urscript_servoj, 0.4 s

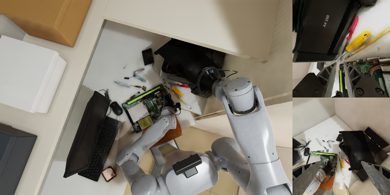R joints -68 97 81 -113 156 52 31, 356 -206 551, 56 4 -83, 13 -99 4, 82. L joints 62 -75 -19 -104 41 51 -31, 397 -149 103, 66 -46 -60, -67 2 -74, 16. Camera 245 88 1309, 16 -7 -98, -42 -91 0
servoj([-1.1917, 1.6900, 1.4132, -1.9653, 2.7299, 0.8991, 0.5332]) # right
rq_move(2) # right
servoj([1.0752, -1.3057, -0.3332, -1.8127, 0.7223, 0.8983, -0.5452]) # left
rq_move(206) # left

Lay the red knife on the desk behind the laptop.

servoj([0.9361, -1.5991, -0.1939, -1.4516, 0.8694, 0.8177, -0.7268]) # left
rq_move(207) # left
